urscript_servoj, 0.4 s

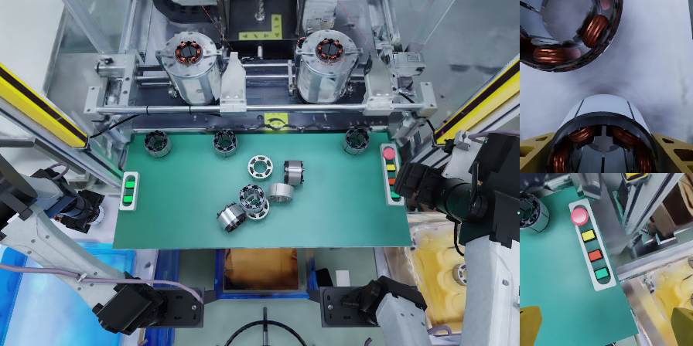R joints -25 56 49 -54 -2 -4, 219 -323 378, 46 -16 -87, -34 -94 0, 86. L joints 46 144 64 0 -4 -26, 249 514 27, 6 18 -98, 96 -29 0, 59. Camera 45 -3 944, 34 1 -94, -1 -100 -1
servoj([-0.4324, 0.9705, 0.8514, -0.9475, -0.0326, -0.0694]) # right
rq_move(22) # right
servoj([0.8095, 2.5125, 1.1163, 0.0015, -0.0757, -0.4582]) # left
rq_move(95) # left

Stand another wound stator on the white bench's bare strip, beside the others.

rq_move(21) # right
servoj([0.8099, 2.5133, 1.1182, 0.0020, -0.0774, -0.4580]) # left
rq_move(20) # left
